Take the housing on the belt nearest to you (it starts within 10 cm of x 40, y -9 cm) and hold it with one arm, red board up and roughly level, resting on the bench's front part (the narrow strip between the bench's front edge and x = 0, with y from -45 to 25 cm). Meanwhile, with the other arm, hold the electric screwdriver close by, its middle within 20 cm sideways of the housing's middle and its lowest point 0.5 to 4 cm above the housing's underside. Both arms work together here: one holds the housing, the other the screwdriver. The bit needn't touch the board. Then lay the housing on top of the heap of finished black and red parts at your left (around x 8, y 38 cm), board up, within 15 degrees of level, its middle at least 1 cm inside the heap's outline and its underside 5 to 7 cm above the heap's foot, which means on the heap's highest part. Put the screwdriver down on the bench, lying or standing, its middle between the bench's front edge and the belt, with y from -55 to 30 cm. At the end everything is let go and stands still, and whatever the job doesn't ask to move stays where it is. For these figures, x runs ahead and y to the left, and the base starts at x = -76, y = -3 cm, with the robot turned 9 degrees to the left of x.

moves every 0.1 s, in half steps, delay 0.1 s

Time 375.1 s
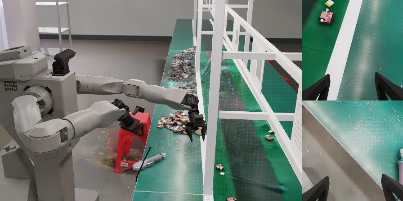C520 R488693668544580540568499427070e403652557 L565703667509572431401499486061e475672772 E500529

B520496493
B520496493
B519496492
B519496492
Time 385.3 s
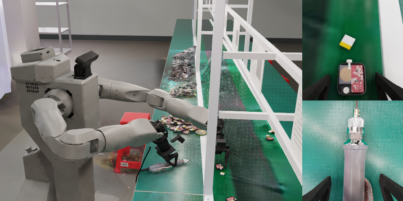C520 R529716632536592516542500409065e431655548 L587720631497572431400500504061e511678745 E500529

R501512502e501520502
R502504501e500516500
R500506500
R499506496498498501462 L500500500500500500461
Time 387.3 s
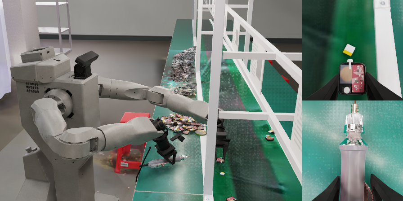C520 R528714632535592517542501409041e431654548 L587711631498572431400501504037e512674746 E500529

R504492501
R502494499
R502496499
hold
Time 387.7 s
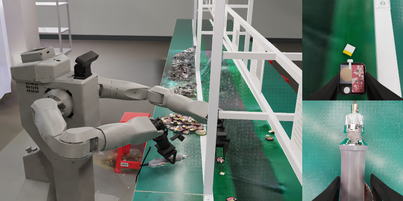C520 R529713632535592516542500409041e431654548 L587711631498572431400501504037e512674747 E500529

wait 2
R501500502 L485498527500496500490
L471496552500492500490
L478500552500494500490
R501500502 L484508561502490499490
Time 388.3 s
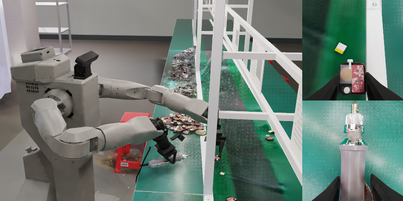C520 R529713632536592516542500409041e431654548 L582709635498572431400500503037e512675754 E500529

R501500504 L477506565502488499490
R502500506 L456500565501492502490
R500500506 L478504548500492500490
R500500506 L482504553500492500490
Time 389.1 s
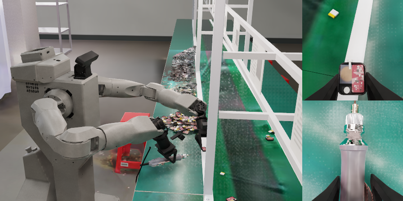C520 R529713633536592516542500409041e432654549 L572708657507573432401500489037e504679781 E500529

R499502504 L470504554502490499490e475492563
R500502506 L448500559501492502490e466488576
R499502504 L474500549502492499490
R500502506 L475496543501492498490
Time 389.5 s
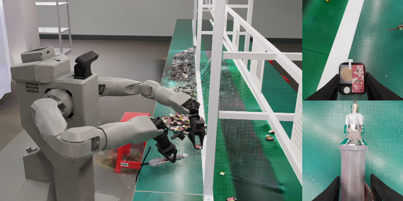C520 R529713634536592516542500409041e433654549 L565710666511573433401499483037e499679792 E500529

R500502506 L455498538500490500490
R500502506 L428506539501492502490
R499502504 L457514533502494501490e476484546
R499502504 L457512523502492501490e478480540
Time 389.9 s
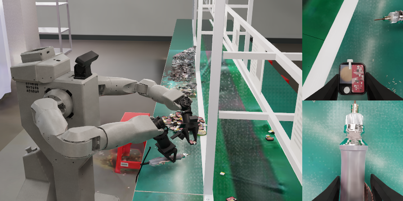C520 R530713635536592516542500409041e433653549 L556709673515573434403499477037e493680802 E500529

R499502504 L451492518501488498490
R500502506 L426478509497492497490
R499502504 L451500510
R499502504 L448524508503494503490e486488523
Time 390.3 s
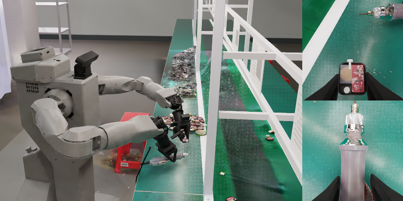C520 R530712635536592516542500409041e434653549 L546707676521573434404501471037e489678809 E500529

R499502504 L442514502502490501490e487484520
R500504506 L424492495500492500490
R499502504 L455482494499494496490
R497502505 L453500497499494498490
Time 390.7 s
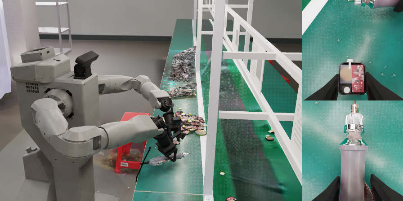C520 R530712636536592516542500409041e434653550 L535709676524574437406500465037e486677812 E500529

R499504504 L439514499502490501490e493486512
R500504506 L420510496501490502490e494480514
R498504507 L448492494
R497504505 L458482491496494495490
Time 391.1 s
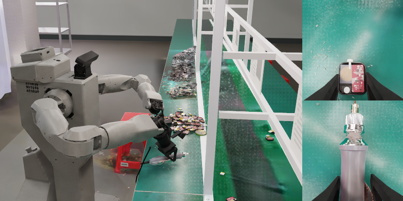C520 R530712637536592516542500409041e435653550 L522712675526576440409499459037e485676814 E500529

R499504504 L451498495499490498490
R497504505 L427506492501492502490e502492499
R497504505 L441506492e506486498
R499504504 L466500491499496498490
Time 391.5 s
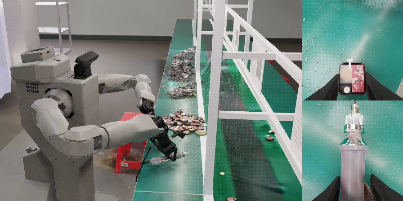C520 R530712637536592516542500409041e435653550 L511713675529576442411499454037e485676814 E500529

R499504504 L482496488496492495490
R499504504 L470512488
R499502502 L463516488499498502490
L475512493e510490491
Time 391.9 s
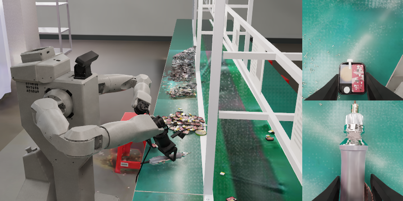C520 R530713638536592516542500409041e435653550 L507714674534575443413501450037e486675813 E500529

R501500502 L483506492e512482492
L490496493499498498490
L493490490
R501500502 L485502492
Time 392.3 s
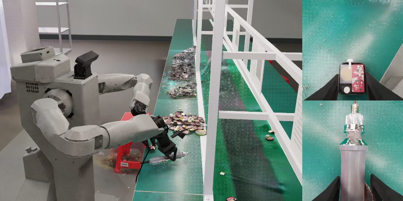C520 R530713638536592516542500409041e436653551 L504715673535575444414501448037e487674812 E500529

L484506494498498501490
L491506496
L495502497e505490496
Le505488496
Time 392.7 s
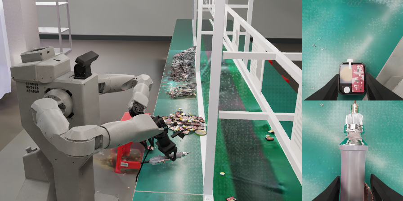C520 R530713638536592516542500409041e436653551 L502717672535575444415500447037e488675811 E500529

L503492497
L503490495
hold
hold
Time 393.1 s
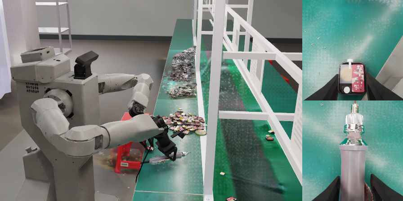C520 R530713638536592516542500409041e436653551 L501717672535575444415500447037e488674811 E500529

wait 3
L500506500
L500512500
L501512502
L500512500
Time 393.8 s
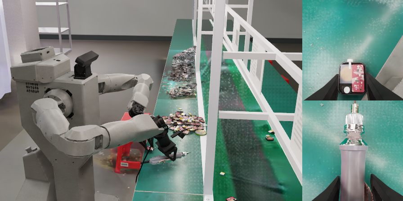C520 R530713638536592516542500409041e436653551 L501717672535575444415501447037e488674811 E500529

L502512499
L500514500
L501516502
L502516501
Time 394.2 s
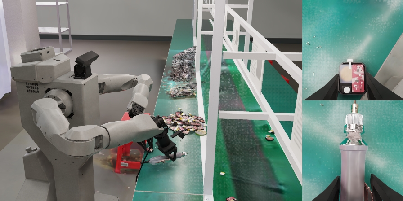C520 R530713638536592516542500409041e436653551 L501719672535575443415500448037e488675811 E500529

L502516501
L502518501
L503522503
L500500500500500500490
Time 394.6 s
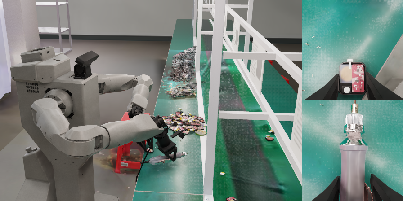C520 R530713638536592516542500409041e436653551 L501719671536574442415501448037e488675811 E500529

L500500500
hold
hold
L501504502
L501506502
L501504502
L502504501
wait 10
R500516500 L504476515500490500490
R500530500 L510450528499482498490
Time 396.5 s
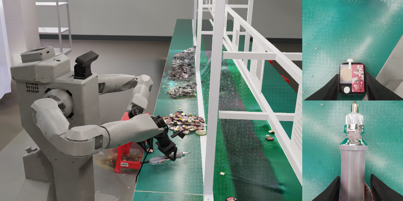C520 R530713638536592516542500409041e436653551 L501719671536574443415500447037e488675811 E500529

R498528501 L508454523499486498490
R494526502 L509446524497486497490
R496520501 L512444536498480499490
R502514499e498524501 L516434541497478497490
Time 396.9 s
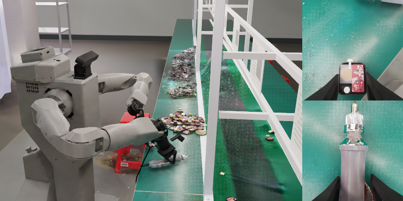C520 R529717638536592516542500409041e436655551 L503712677542575448422500437037e487672813 E500529

R500510500e498522501 L512452526497486497490
R498514499 L518464532497486497490e484464525
R497516497 L522468548498482499490e473460535
R499510496 L534452561499476496490
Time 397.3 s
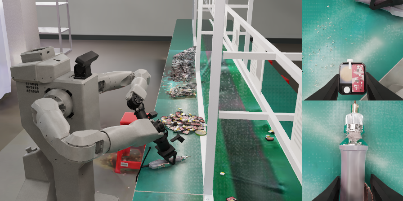C520 R529719639536592517542500409041e436658551 L506705684547575453429500429037e484666817 E500529

R501506496 L546456566498474492490
R501508496 L546470572499474496490e455452546
R501508496 L551470575496472495490e449456548
R501506496 L538474554496480495490
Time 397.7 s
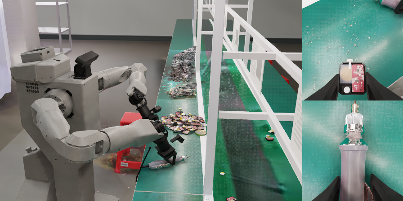C520 R529719639536592517542500409041e436658551 L512701695554575461440501420037e478658824 E500529

R501506496500502500526 L535478550496482495490
R503506495500502500526 L537484556497478497490
R501504496498500501519 L542488565498476499490e461466530
R496506499 L536480546497480497490e471472521
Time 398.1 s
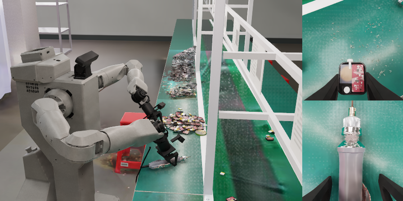C520 R530718638537592517542500409064e436658551 L518701705558574467450501414037e471655830 E500529

R496506501 L546472558496476495490e460486528
R496504501 L551476569496474495490
L550480571498472494490
L527490542501482498490e481464512
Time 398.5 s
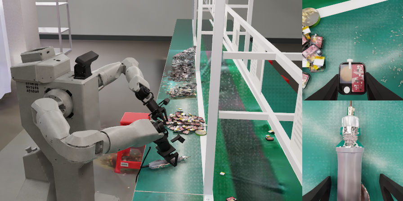C520 R530719638537592516542499409065e436658551 L526698716563573474462500407037e465652834 E500529

R498496501 L520490540502482499490e486448508
R501490502 L526484549500478500490e482440509
R501490502 L537482562500474500490e478438510
R501496502 L525482545502482499490e486452508
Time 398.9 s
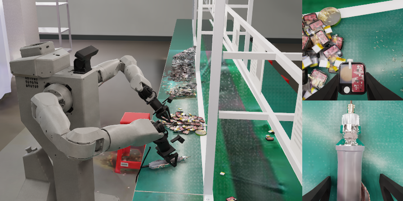C520 R530719638536592516542499409065e436654551 L532699725566573482474500404037e461648837 E500529

R493492498e490484501 L522482541502482499490e489450505
R488484495e485482498 L526482549500480500490
R483482492 L536482560500476500490
R488490489 L527482542501482498490
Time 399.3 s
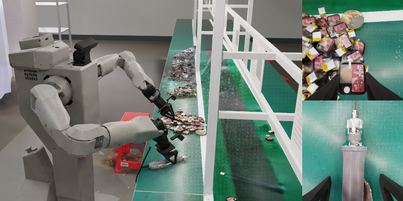C520 R529716639536592517542500409065e435651552 L538698735568573491486500401037e458641838 E500529

R490484495 L524482541501484498490
R487480498e486474496 L527484551500480500490e489462505
R486482494 L532484555499478498490
R488490493 L525486545502482499490
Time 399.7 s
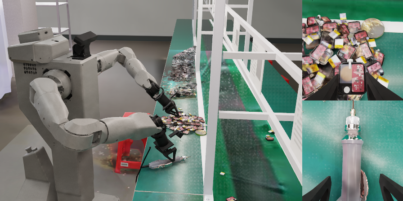C520 R527711638536592516542500409065e433644551 L544697744569572499498500400037e457634838 E500529

R491488492 L515492531500490500490
R491488498e490498495 L515496525e491500505
R493496496e490508495 L516502520499498498490e489516505
R490506495 L513514525e487520506
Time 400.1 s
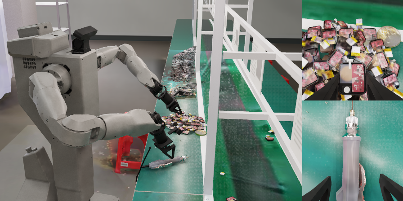C520 R526707637537592517542500409065e432641551 L548696750570572504505500400037e457630839 E500529

R490508495 L509526531501496502490e485520506
R493504496 L507526533e485518506
R495504497 L509520533e485514506
R497504497 L509520531502496501490e487512506
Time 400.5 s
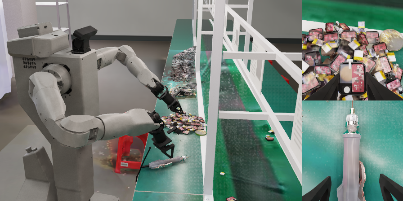C520 R525706636536592517542500409065e430641550 L550697752570572504506499400037e456632839 E500529

R497504497 L506520529
R497502497 L505518526
R497504497 L502504516
R497506497 L503490503e495504504
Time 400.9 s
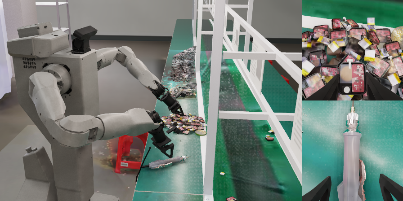C520 R524706636536592517542500409065e430641550 L551702757568573506508501400037e454633839 E500529

R499508498 L501488498e497506503
R499508498 L496500499
R499508498 L488514501
R499508498 L494502500
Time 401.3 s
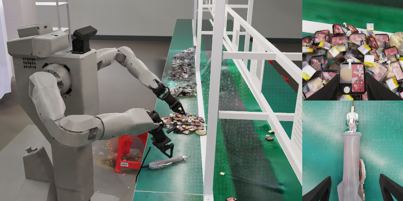C520 R524706636536592517542500409065e430641550 L552701757569572506508501400037e454634839 E500529

R500506500 L506482498
L506484498
hold
hold
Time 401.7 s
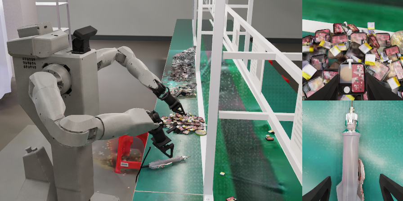C520 R524706636536592516542499409065e430641550 L552700757569572506508501400037e454634840 E500529

hold
hold
L500496500
L500496500
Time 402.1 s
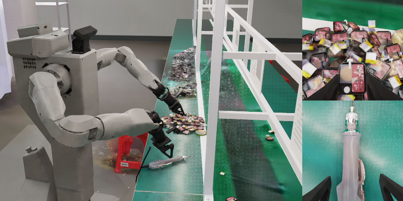C520 R524706636536592516542499409065e430641550 L552701757569572506508501400037e454634840 E500529

L500496500
L500496500
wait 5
L500496500
hold
hold
hold
L501502498
L503508497
L503508497
L503510495
L503512497
L503510497
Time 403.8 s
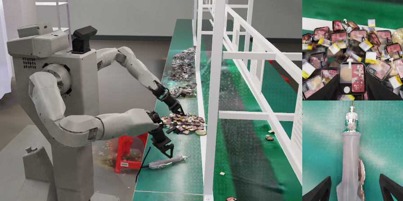C520 R524706636536592516542499409065e430641550 L552702757569572506508501400037e454634839 E500529

L503510497
L505510496
L503508497
L501508498
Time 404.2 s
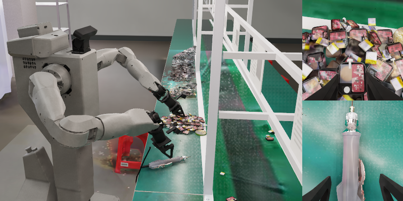C520 R524706636536592516542499409065e430641550 L553704757569572506508501400037e455635839 E500529

L501506498
L501508498
L501508498
L501508498
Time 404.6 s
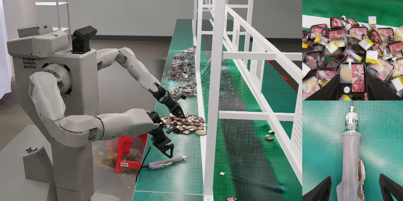C520 R524706636536592516542499409065e430641550 L553706757569572506508501400037e455636839 E500529

L502506499
L502504499
L500506500
L499506498
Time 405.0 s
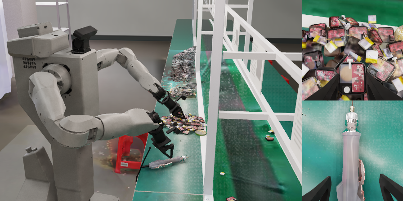C520 R524706636536592516542499409065e430641550 L553706757569572506508501400037e455636838 E500529

L500500500
hold
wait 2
L500500500500500500520
L500500500500500500520
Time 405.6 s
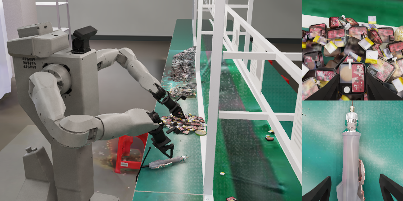C520 R524706636536592516542499409065e430641550 L553706757569572506508501400038e455636838 E500529

L500500500500500500516
L501496498
L501496498
hold
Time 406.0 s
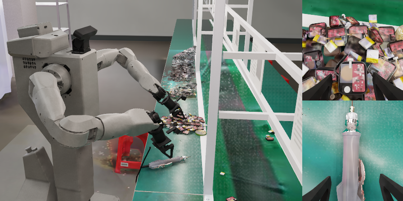C520 R524706636536592516542499409065e430641550 L553707757569572506508501400055e455636838 E500529

hold
L496466499
L492436500500504500500
L474408497500518500500
L461394501499528498500
